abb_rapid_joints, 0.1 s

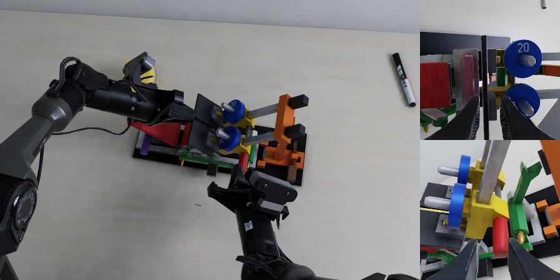R joints 64 101 -35 67 -49 4, 302 -48 120, 89 20 -42, -5 -86 -51, 25. L joints -8 112 -77 -62 58 26, 400 79 155, 16 -76 -63, -7 -64 77, 19. Camera -1 -14 951, 40 4 -91, 10 -99 0
T_ROB_R: MoveAbsJ [63.8,101.2,-35.2,67.4,-49.0,4.0], vmax, fine, tool0;
T_ROB_R: g_MoveTo 25.4;
T_ROB_L: MoveAbsJ [-8.2,112.3,-76.6,-62.2,57.9,26.2], vmax, fine, tool0;
T_ROB_L: g_MoveTo 19.4;

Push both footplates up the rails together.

T_ROB_R: MoveAbsJ [68.7,99.4,-39.1,77.1,-48.3,-1.5], vmax, fine, tool0;
T_ROB_R: g_MoveTo 25.7;
T_ROB_L: MoveAbsJ [-8.2,113.1,-76.7,-61.8,58.6,25.9], vmax, fine, tool0;
T_ROB_L: g_MoveTo 18.7;
